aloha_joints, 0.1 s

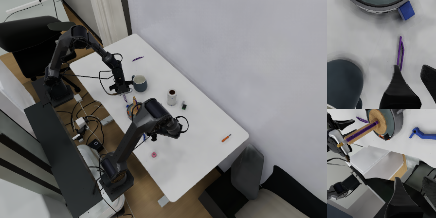R joints -3 129 -52 58 64 -41, 240 -140 139, -30 77 -56, -32 -64 -70, 36. L joints -22 128 -58 2 24 82, 299 170 58, -1 0 -100, -95 30 1, 36. Camera -2 -611 1095, 34 43 -84, 78 -62 0
[-0.384, 2.233, -1.008, 0.043, 0.416, 1.430, 0.36, -0.049, 2.258, -0.915, 1.019, 1.114, -0.711, 0.36]

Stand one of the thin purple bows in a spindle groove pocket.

[-0.414, 2.298, -1.025, 0.052, 0.359, 1.400, 0.35, -0.049, 2.258, -0.915, 1.019, 1.114, -0.711, 0.37]
